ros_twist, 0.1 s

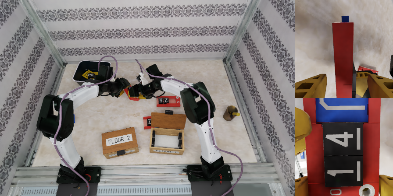R 393 50 82, -1 80 -60, 35 -56 -75, 70. L 431 99 106, 46 -51 -73, 32 -67 67, 44. Camera -167 -41 893, 56 2 -83, -1 -100 -3

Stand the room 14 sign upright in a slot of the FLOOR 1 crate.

right_twist: {linear: {x: -0.005, y: 0.006, z: 0.004}, angular: {x: 0.00, y: 0.00, z: 0.00}}
right_gripper: {position: 0.059}
left_twist: {linear: {x: -0.003, y: 0.001, z: 0.000}, angular: {x: 0.00, y: 0.00, z: 0.00}}
left_gripper: {position: 0.043}
